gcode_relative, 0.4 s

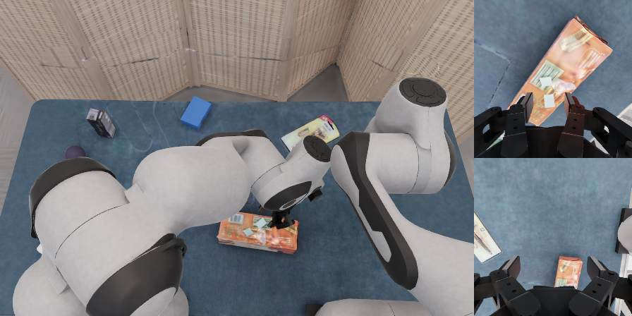R 324 -245 309, -3 -2 -100, -100 -4 3, 85. L 276 -47 130, -16 22 -96, -87 -50 3, 40. Camera -4 36 1081, 43 1 -90, 5 -100 1

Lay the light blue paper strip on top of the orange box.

T2 G91 G1 X0.0 Y0.1 Z4.2 A0.0 B-0.4 C-0.2 S40.0
